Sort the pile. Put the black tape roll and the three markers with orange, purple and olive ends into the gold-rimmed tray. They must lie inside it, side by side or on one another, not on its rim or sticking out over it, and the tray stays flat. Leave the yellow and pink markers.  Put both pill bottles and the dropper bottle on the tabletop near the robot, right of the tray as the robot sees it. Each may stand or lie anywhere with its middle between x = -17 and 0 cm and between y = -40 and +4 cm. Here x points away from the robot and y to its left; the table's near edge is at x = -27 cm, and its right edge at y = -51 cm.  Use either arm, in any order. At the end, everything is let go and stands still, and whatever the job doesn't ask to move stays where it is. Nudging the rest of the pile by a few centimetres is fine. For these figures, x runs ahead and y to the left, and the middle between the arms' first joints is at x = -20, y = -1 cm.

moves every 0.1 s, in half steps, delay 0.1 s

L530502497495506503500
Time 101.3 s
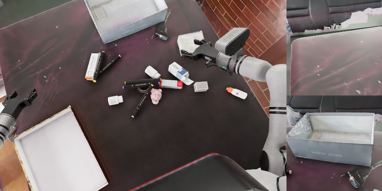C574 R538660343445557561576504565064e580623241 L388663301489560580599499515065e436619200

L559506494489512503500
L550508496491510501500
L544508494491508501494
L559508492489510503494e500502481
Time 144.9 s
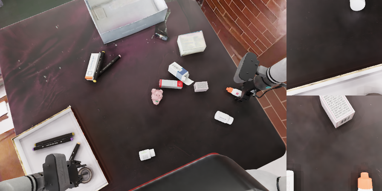C574 R592687304496600501543500590031e620586259 L442681233538592511527500404023e399575183

R500500500502500501468 L499472504
R501500498500500500476 L497472501
R501500498500500500476 L497470503500500500514
R501500498500500500476 L499468502500500500513
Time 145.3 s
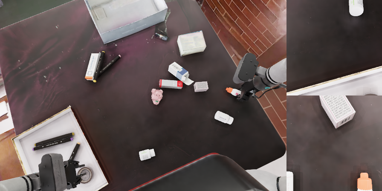C574 R592687304496600502543500590024e620586259 L442676233538592511527500404028e398571182

R501488498 L499466504500500500522
R501476498 L497466501500500500516
R504454501 L497464503502500501523
R506442500 L497462501499500502516
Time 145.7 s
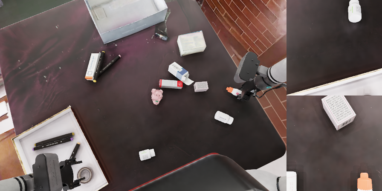C574 R591682303495600502543500590024e621583259 L442669233538592511527500404055e398566182

R506434500 L497460501499500502509
R507430498 L499456504
R506456500 L497472501
R508486501 L497490501e502500494
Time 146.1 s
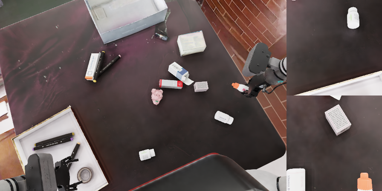C574 R592670304495600503543500591024e624577259 L442663234537592511528500404064e398561181

R505498497 Le501506496
hold
hold
hold
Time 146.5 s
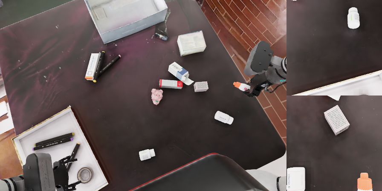C574 R592670304496600502543500590024e624576259 L442662234537592511527500404064e398561180

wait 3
R479500482498496499490
R458500463496492501490
R446502454493484502490
R443502456493478502490
R446500461493478502490
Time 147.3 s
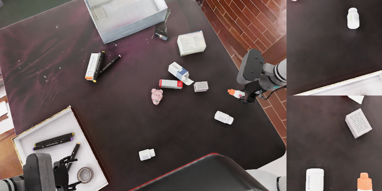C574 R583670295496600497534504594024e623577261 L442662234537592511527500404064e398561180

R446500459493480502490
R444500458493478502490
R444500458493478502490
R444500460493478502490
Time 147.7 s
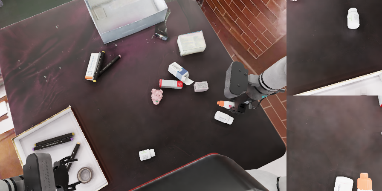C574 R573670286496600491520510598024e620580265 L442662234537592511527500404064e398561180

R441500457492476504490
R444500460492478504490
R446504459493480502490
R442508458493478502490e458544526
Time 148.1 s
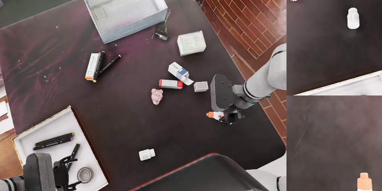C574 R563670277497599484505516599024e614585270 L442662234537592511527500404064e398561180

R442510459492478504490e456544523
R456526468494482504490
R471538480495486503490
R479538487496490501490
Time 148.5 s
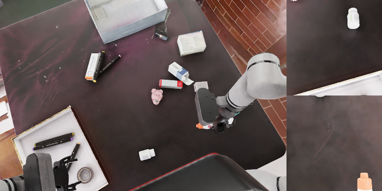C574 R556675270499598479491521597024e608592273 L442662234537592511527500404064e398561180

R478530490497492501490
R483520494499494502490
R488516498
R494518500
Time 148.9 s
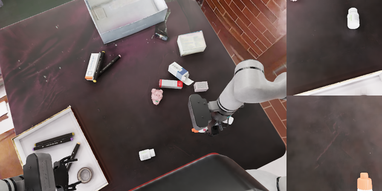C574 R553680269499598478487522597024e605595274 L442662234537592511527500404064e398561180

R496518501
R496516499
R496514499
R496516499
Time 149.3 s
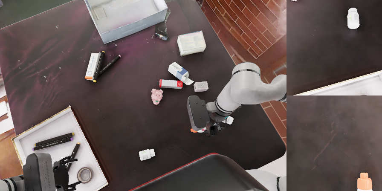C574 R553683269499598478487521597024e604597273 L442662234537592511527500404064e398561180

R496510499
R494506498499500502517
R494504498499500502517
R496504499500500500514
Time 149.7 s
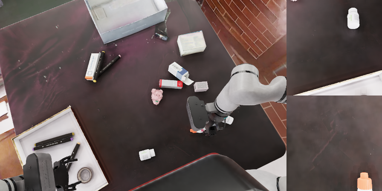C574 R553684269499598478487522597036e604597272 L442662234537592511527500404064e398561180

hold
hold
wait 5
R500482500
R500464500
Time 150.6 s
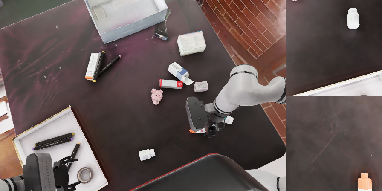C574 R553684268499598478487522597040e604597273 L442662234537592511527500404064e398561180

R501440503500500500511
R503426503500500500511
R503412503500498500520
R506404502500498500514
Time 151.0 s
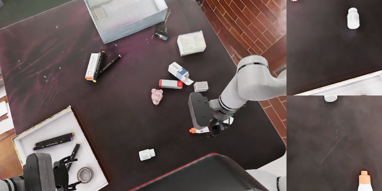C574 R552669268498597477488522597055e605592276 L442662234537592511527500404064e398561180

R505442504503498499509
R507482504
R504498501
hold
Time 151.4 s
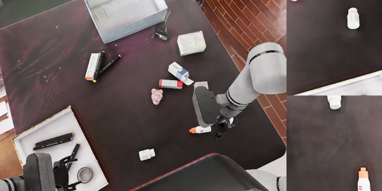C574 R552662268498598478487522597063e605587279 L442662234537592511527500404064e398561180

hold
hold
hold
hold
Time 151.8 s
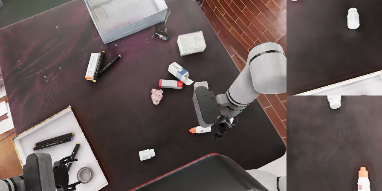C574 R553662269499598478487521597063e605587279 L442662234537592511527500404064e398561180

hold
hold
hold
hold
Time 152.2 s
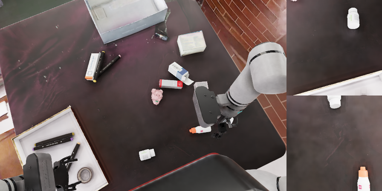C574 R553662269499598478487521597063e605587279 L442662234537592511527500404064e398561180

hold
hold
hold
hold
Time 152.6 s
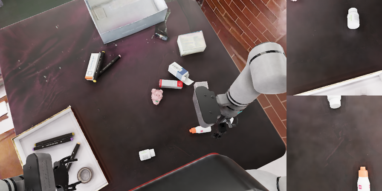C574 R553662269499598478487521597063e605587279 L442662234537592511527500404064e398561180

done
